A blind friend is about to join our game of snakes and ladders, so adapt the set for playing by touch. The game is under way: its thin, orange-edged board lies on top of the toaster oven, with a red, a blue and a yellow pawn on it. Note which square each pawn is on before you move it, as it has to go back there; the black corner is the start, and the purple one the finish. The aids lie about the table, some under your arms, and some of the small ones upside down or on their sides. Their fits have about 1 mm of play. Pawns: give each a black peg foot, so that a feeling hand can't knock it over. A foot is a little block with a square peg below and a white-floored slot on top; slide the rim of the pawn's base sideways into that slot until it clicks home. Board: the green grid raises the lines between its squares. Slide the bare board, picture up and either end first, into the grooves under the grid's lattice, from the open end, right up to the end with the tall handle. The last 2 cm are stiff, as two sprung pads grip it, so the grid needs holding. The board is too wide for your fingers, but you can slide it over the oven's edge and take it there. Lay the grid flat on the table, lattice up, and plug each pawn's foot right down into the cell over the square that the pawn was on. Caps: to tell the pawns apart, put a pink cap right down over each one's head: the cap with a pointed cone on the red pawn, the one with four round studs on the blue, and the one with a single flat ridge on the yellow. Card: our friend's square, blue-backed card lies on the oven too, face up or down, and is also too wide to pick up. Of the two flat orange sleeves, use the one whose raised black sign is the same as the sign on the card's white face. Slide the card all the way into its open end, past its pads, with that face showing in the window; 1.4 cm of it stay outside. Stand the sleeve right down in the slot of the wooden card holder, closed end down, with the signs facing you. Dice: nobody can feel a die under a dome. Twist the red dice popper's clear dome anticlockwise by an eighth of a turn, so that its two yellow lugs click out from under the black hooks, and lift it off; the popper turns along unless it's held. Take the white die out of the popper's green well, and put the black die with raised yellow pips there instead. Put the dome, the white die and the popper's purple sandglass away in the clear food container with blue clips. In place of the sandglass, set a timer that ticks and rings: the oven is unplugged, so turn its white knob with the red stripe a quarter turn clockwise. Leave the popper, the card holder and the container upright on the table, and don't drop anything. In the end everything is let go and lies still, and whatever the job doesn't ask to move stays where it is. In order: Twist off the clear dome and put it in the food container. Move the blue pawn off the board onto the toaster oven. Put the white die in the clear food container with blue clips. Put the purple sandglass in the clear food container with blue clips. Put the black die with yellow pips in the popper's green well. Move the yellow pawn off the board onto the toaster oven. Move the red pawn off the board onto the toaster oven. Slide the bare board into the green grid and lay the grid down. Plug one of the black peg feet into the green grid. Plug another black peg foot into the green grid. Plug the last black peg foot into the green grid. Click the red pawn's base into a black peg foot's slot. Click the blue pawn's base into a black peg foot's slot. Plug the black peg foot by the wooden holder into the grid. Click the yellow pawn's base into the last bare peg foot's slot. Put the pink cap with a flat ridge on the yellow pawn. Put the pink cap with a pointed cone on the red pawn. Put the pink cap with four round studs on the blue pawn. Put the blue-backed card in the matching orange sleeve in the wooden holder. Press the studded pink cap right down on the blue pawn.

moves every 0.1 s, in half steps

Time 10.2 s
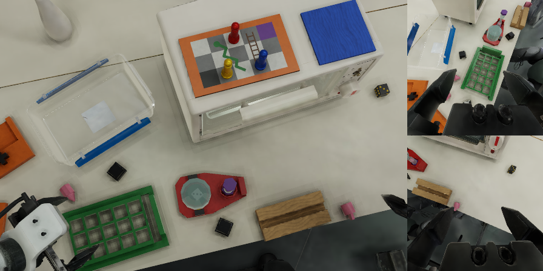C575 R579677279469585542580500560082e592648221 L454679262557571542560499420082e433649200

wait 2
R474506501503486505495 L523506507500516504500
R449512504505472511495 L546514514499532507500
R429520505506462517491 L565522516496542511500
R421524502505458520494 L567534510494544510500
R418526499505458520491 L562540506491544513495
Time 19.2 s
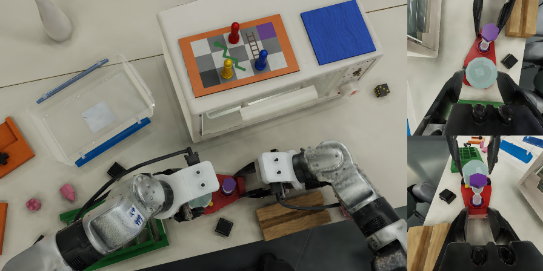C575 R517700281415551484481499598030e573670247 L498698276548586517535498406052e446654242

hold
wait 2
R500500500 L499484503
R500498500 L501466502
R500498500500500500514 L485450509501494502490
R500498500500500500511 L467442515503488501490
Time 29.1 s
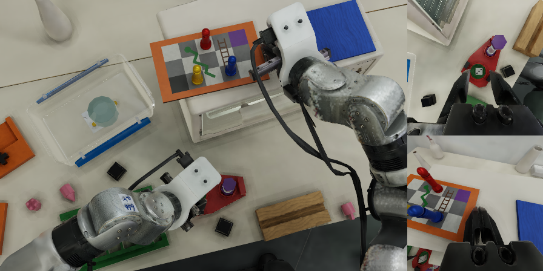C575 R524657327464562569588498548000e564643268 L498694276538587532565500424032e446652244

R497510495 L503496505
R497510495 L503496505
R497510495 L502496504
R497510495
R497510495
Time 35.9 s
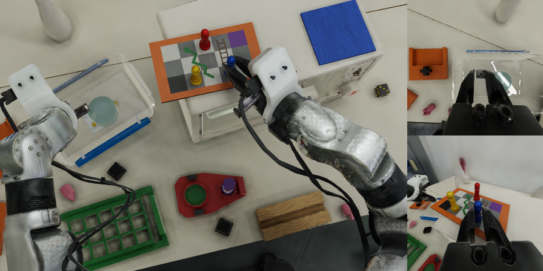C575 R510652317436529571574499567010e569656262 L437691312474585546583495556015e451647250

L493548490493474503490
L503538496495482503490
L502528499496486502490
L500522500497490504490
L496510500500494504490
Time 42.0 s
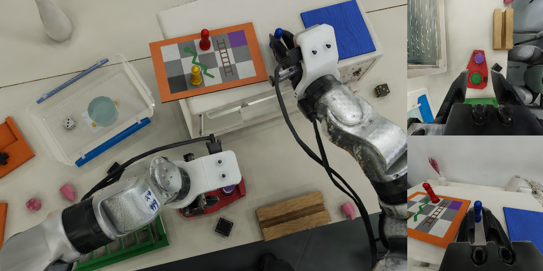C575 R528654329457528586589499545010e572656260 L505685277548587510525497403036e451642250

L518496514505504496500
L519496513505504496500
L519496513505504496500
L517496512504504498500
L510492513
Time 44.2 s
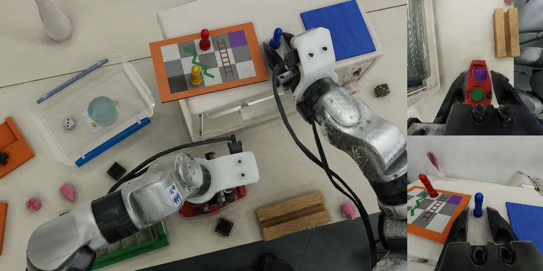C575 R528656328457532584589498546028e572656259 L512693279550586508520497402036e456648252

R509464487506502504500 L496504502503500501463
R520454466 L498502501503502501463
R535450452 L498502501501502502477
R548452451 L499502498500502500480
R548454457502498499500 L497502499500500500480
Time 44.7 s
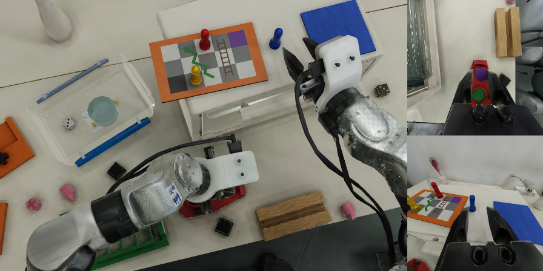C575 R535649322458530585589498545028e578654255 L512693280551586509520498402020e456648252

R555472463 L497502499500500500480
R565492469500500500500
R575502471
R573504481502504504505
R574512487503508501505
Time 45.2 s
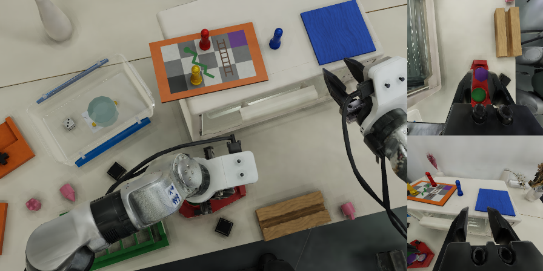C575 R549651315459534584590500544031e586652244 L512693280551586509519498402020e456648252

R574520494503512501500
R552512498503508501500
R552518502500510500500
R558532501497512499500
R572548502493516499500
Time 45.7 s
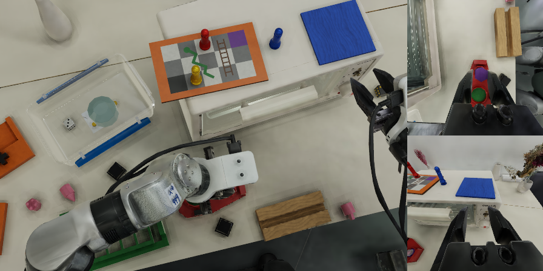C575 R561658314464536586593502538033e588655237 L512693280551586509519498402020e456648252

R550530503497510499500
R549530506496510497506
R555542505495512498506
R568558503490516498500
R547542502492512497500
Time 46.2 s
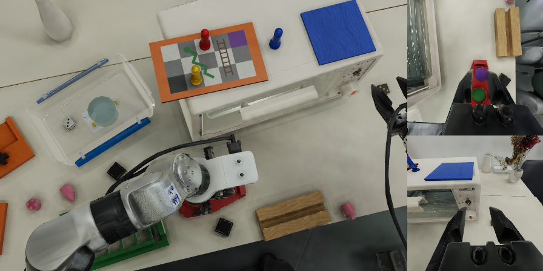C575 R573667315472539588596503529038e588657234 L512693280551586509519498402020e456648252

R546544505491510495500
R550552507491512495500
R562564509488514494500
R542546505491510495500
R539550508490508494500
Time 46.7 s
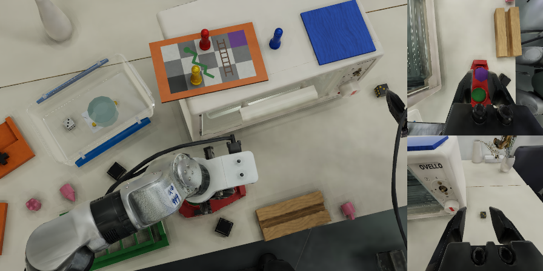C575 R582677316480545587598502521038e587658235 L512693280551586509519498402020e456648252

R539558513490510494500
R545568516488512493500
R537556507490508494500
R521550508492504493500
R509544509496502495500
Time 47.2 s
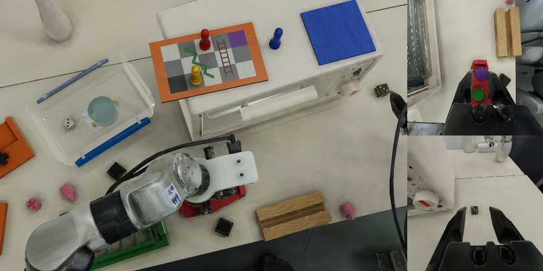C575 R587687320486550585599501516038e585660239 L512693280551586509519498402020e456648252

R503540512496502495500
R503536507496502495500
R503530505496502495500
R502524504
R504520503
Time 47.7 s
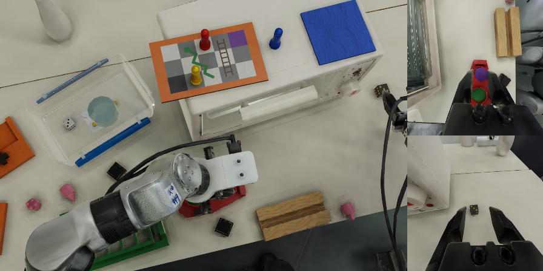C575 R587693322488552585599500514038e582663243 L512693280551586509519499402020e456648252

R502520504
R502520504496500497500
R502518504
R503512501
R502508499
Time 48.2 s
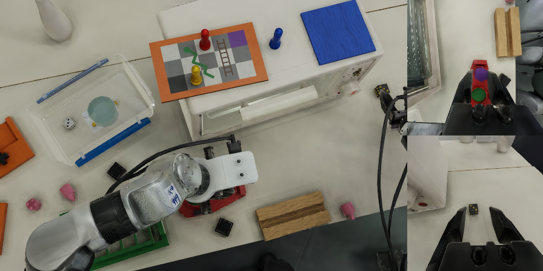C575 R587696323488553584599500514038e580663245 L512693280551586509519499402020e456647252

hold
hold
hold
R493514503501486497500 L500484500
R486524507501474497500 L500468500
R487532515498478496500 L503452501
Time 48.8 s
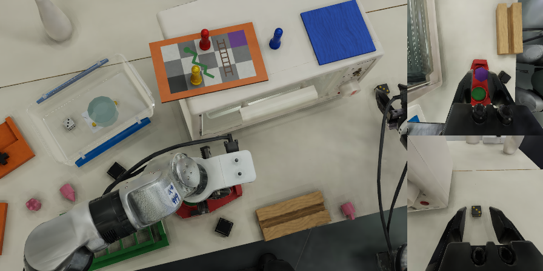C575 R585697325481551584597500522038e579663248 L510692280548587509521498402020e455646252

R493534519496488495500 L512438501
R500528509496496495500 L495430504505496497490
R505522497496498495500 L475424507506490499490
R506512493 L467422509507488501490
R501506497497498499461 L463432524507484501490
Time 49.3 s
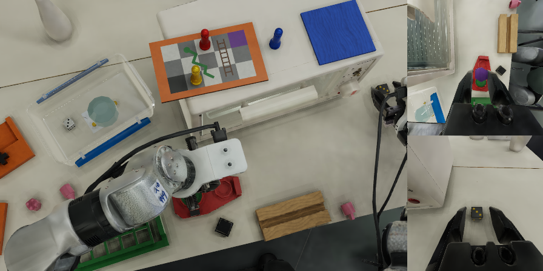C575 R585701327479552582597499526031e574662254 L504680282545588515528502404020e453639251

R499502498497498499461 L458444538506480499490
R499502498499500498475 L452452549508476498490
R499502498499500498481 L447462556510472498490
R501502497498500501481 L442470560510470498490
R501502497498500501481 L443472558510472498490
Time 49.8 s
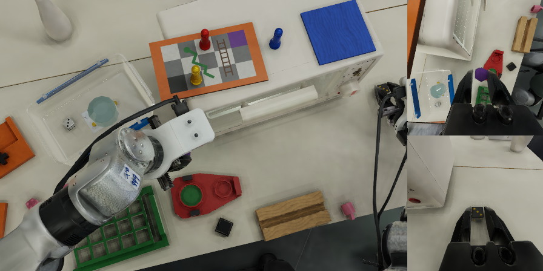C575 R584701327478553582596498526020e574662254 L492674290540588525547504412020e450634249

L441476557507472497490
L438478556507470497490
L443482549507472497490
L439484544507470497490
L434486542506468495490
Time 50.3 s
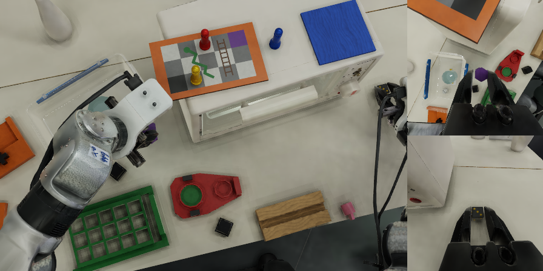C575 R584701327478553582596498527020e574662254 L478673299534588534566504425020e448633247

L442488536506472495490
L438494532505472496490
L433498527503468496490
L440496524503472496490
L440500517503472496490
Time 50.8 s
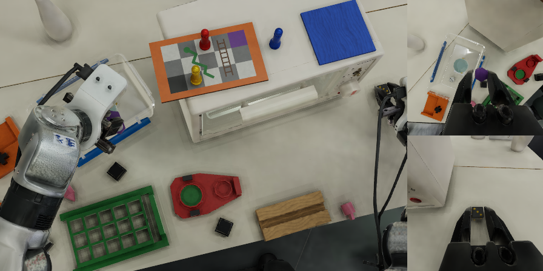C575 R584701327478553582596498527020e575662254 L465675303528588540581501442020e446634246

L432504515504470498490
L441504515504474498490
L443510511505474497490
L439520507505474497490
L439526502505474497490
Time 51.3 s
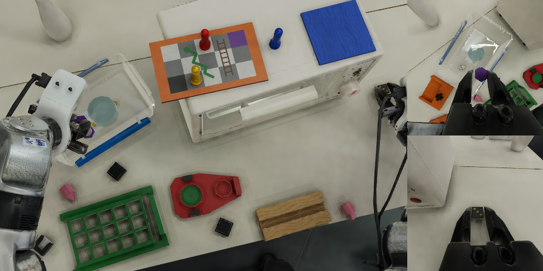C575 R584701327478553582596498527020e575662254 L450681303518589543592500461020e444637244

L459530506507482497490
L475534507509490496490
L487532510509496496490
L493520512511498495490
L495512513510498498490
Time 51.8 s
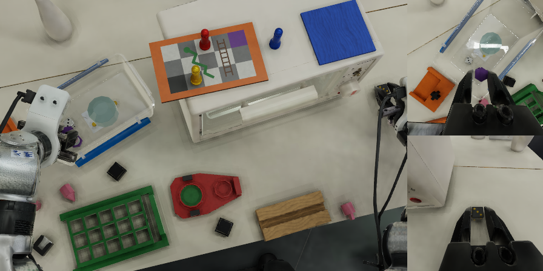C575 R584701327478553582596498527020e575662254 L443691302515588544595499469020e442643242

L500508513509500496490
L500504513508500498490
L504504514507502497490
L506504513507502497490
L506502513508502498490
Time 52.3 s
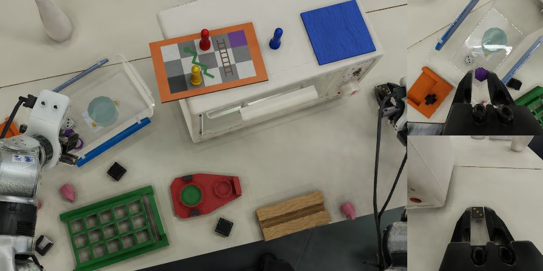C575 R584701327478553582596498527020e575662254 L443695302516588546595499470020e442645241

L506502513508502498490
L507504510
L505504506
L506504504
L506504504
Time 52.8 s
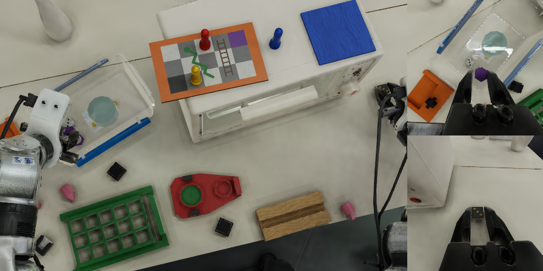C575 R584701327478553582596498527020e575662253 L443695303516586548595500469020e442646241

L505504502
L505504502
L508504503
L505504502
L507504501
R500484500 L503500501
R500468500 L498500501500500500490
R493448481502492504490 L497500499500500500514
R484430466507482506490 L500500500500500500512
R479428474512480507490 L503500501500500500510
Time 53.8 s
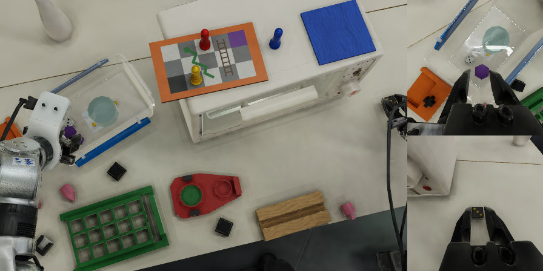C575 R586698320475558578595499531020e581661245 L442697302516587546595499469031e442646241

R454434477516476510490 L502490510
R442446470516472510490 L502488510
R443450463514470507490 L504488509
R434448469517468508490 L502474504
R431454466515468508490 L501460497
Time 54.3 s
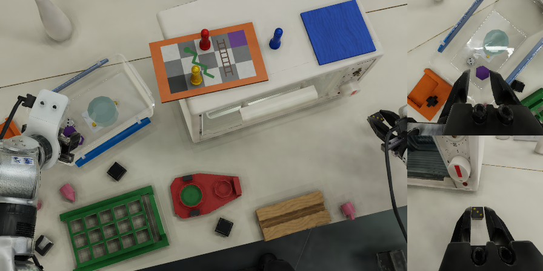C575 R576693309458555572587503549020e587659235 L442694303515587548595501470031e442645241

R431458466514468507490 L499454494
R429458467513468505490 L506448495503504496500
R427460468515468504490 L510440498504508494500
R427466466513468505490 L513434498504510494500
R425468467513470505490 L530440503507516492500
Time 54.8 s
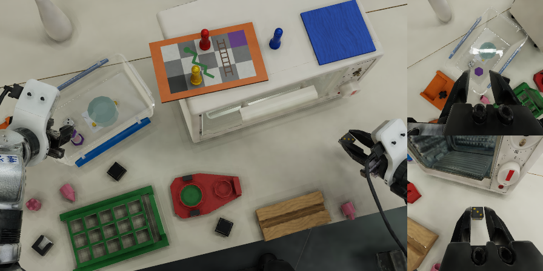C575 R561691299441553561574504568020e588658229 L443681303520584550594499465031e440639239

R424472465511470504490 L544446508510518493500
R421474464511470504490 L554448512514522491500
R449478480511480504490 L540460510511514490500
R449480480510478502490 L545464510512514488500
R442484475509476500490 L552458511514516487500
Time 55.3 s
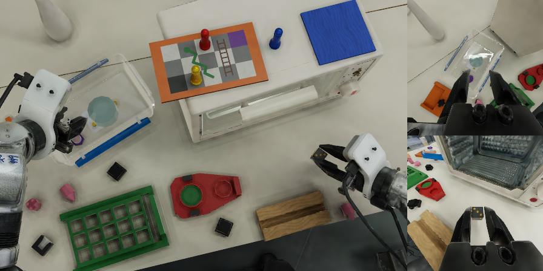C575 R548690292430550550560504580020e589658227 L452673305530579553589497455031e440636239

R424486465507470501490e495512504 L564450514518520487500
R446486479507480501490e495512504 L547462511513516490500
R447488481507480501490 L549462510515514489500
R440490475506478499490 L554458512516516486500
R423490468507472501490 L566450513519518484500
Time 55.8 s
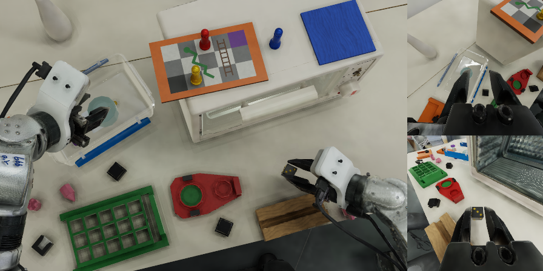C575 R535689285422551537544503590020e588660229 L463665307543571557583495444031e441636240

R443490478507480501490 L548464508512514488500
R443492478505480502490 L548462508515514489500
R434494478504478500490 L555460509517514485500
R420494471504472500490 L567452510521516483500
R443496478504480500490 L549464506516512486500
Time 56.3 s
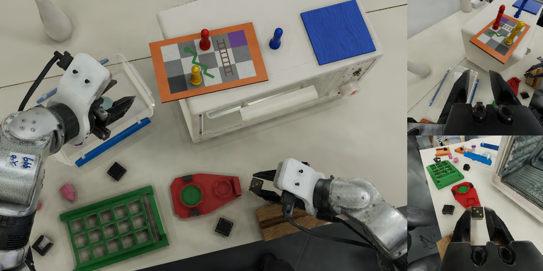C575 R521690279417552523528502596020e585662235 L473657309554560559576495436031e442636241

R442500481503480501490 L548468504514512487500e507516510
R432500483504478500490 L555464505517512485500
R416500482505474502490 L565458507521514483500
R444504484503482501490 L540466505517508490500
R449508495503488501490 L544474504515508491500
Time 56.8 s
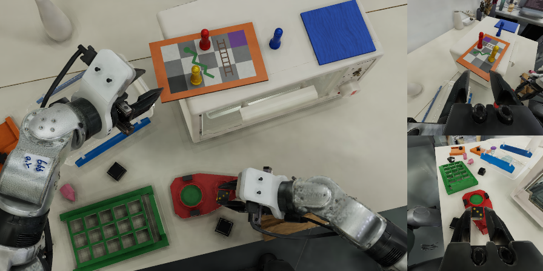C575 R508691275415552510512501599020e579667243 L484652310563548561571496429031e444639244

R451510508503490501490 L548482499513506490500
R445508510504490503490 L555484499513508490500
R456510510503492501490 L546484498513506490500
R464506508503494501490 L538484500512506492500
R469500510505494502490 L530488499507504492500
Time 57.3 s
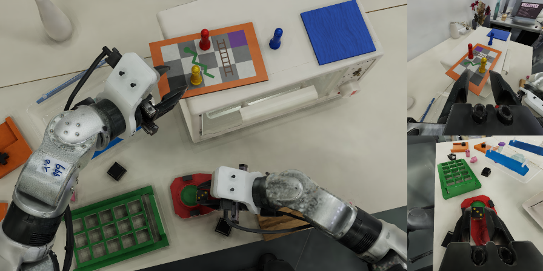C575 R499695276416554505507502600020e572670248 L493650311568540562568499426031e445642245

R479494508506496504490 L520490500506502495500
R486496507504498505490 L510492498
R488496508505498506490 L505494497
R488500508505498506490 L504494498
R491504509504500505490 L504496498
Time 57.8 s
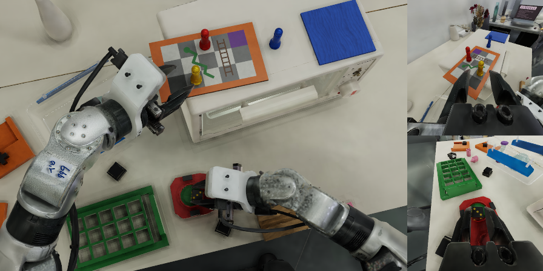C575 R497697276415553504505500600020e570671249 L494649311568539562568500426031e446643245

R494508507 L504496498
R496510506 L504496498
R496500506
R497500504
R497500504
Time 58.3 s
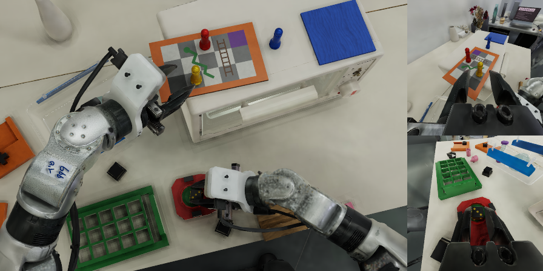C575 R497698276415552504505500600020e570672248 L495649311569538562567499426031e446643246

R497500504
R497500504
hold
R497500504
R499500503
L511518510
R500500500 L520536519
R500500500500500500514 L524540528
R500500500500500500511 L518534534500494504500
R500500500500500500509 L509520524
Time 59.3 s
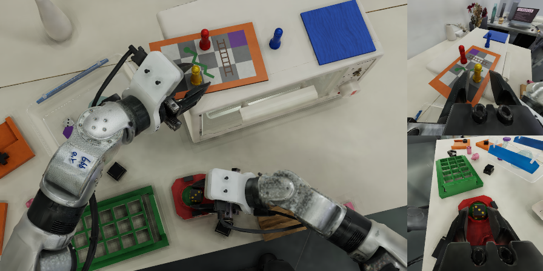C575 R497699276415553503504501600030e570672248 L501654314570537561567497425031e449646248

R497492504 L500508513
R504470505 L494500507502498504469
R512446503 L497498504504498503469
R534434511512508501500 L497498504503498501482
R546432518519514502500 L498500501501500502490
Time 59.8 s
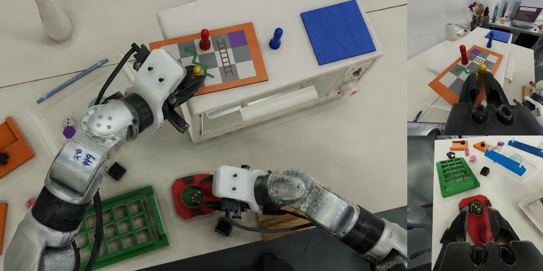C575 R502694277417555508508498600030e573669248 L501655315569537562568498426010e450646249

R536452516517512503500 L496500502501500502490
R538464524522516505505 L496502502501500502490
R549474534529522504505
R541476531526518503500
R542472538529518504505
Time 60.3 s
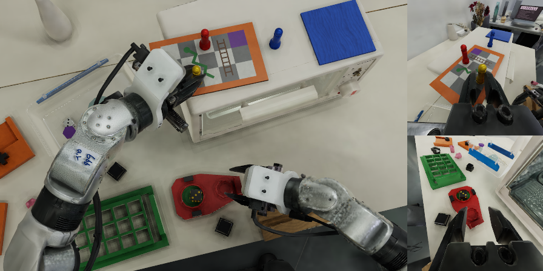C575 R513690281420554527522485596036e581665240 L500655315569538562568498426010e450646249

R550474540530522503500
R544480532525518501500
R542474538529518502500
R553476541532522503500
R545482534525518501500
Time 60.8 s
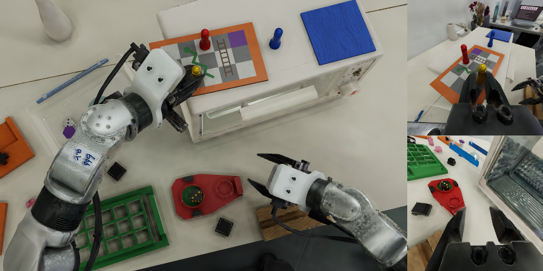C575 R524689287427549547537470588039e585663233 L500655315569538562568498426010e450646249

R550480540529520502507
R558480543531522501507
R549484534525520501500
R548480537527520501500
R558482539529524502500
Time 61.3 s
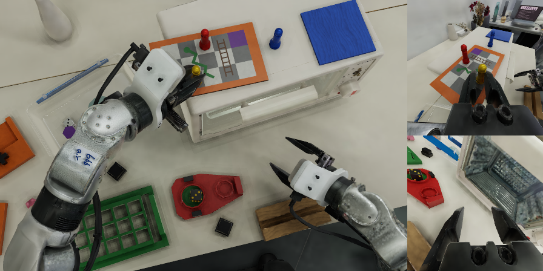C575 R535688293436540566550456575046e586663227 L500655315569538562568498426010e450646249

R548486531525518501500
R553484533527520501507
R560482538529524500507
R551486529522520501505
R554486530525520501500
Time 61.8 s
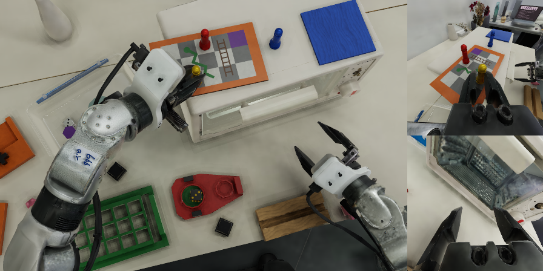C575 R546688299448528581560445558053e585666223 L500655315569538562568498426010e450646249

R563486535527524501500
R550488527522520501500
R550486527522518501500
R548486526522518501500
R551488529523520502500
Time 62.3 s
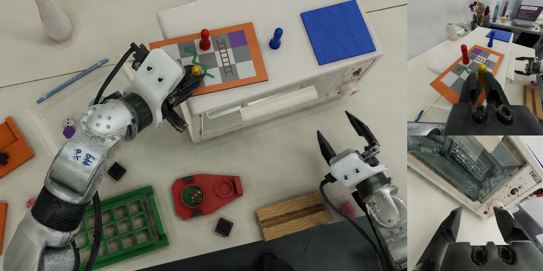C575 R557687305462515591568438539053e582669223 L500655315569538562568498426010e450646249

R533490518516512501500
R527492516512510501500
R526492517512510501500
R526492517512512501500
R522492514510510502500
